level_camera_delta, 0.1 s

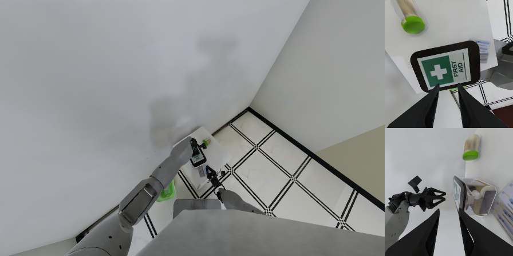R 123 940 228, -44 0 90, -1 100 0, 39. L 20 912 340, 14 99 3, 24 0 -97, 38. Base. Camera 1074, 0 84 54, 100 0 0

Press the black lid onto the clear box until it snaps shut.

R500500500500500500501 L510509504498501510511
